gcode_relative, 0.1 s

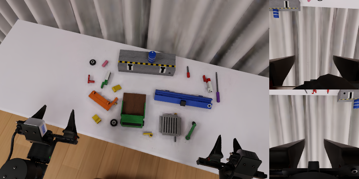R 266 -248 226, 97 -2 -23, 2 100 1, 40. L 249 258 244, 99 3 -10, -3 100 -1, 84. Camera 149 6 763, 38 7 -92, 20 -98 0

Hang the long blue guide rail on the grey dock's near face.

T1 G91 G1 X14.5 Y8.3 Z-11.1 A0.7 B7.2 C1.0 S32.0
